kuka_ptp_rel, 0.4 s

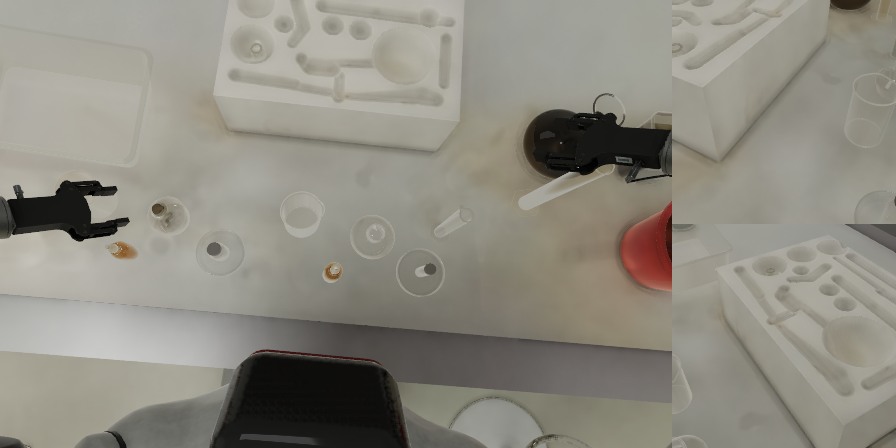R joints 33 66 -72 -55 -88 -98 111, 423 -312 302, 34 57 -75, 86 -51 0, 53. L joints 6 -65 91 73 61 76 -94, 282 340 185, 35 -60 -72, -86 -50 0, 49. Camera 154 12 854, 20 -4 -98, 9 -99 6

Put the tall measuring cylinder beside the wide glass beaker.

R: PTP_REL {A1 -14.13, A2 -0.44, A3 18.28, A4 12.98, A5 -1.11, A6 -1.80, A7 -13.47}
R: GRIP(53.9)
L: GRIP(50.3)
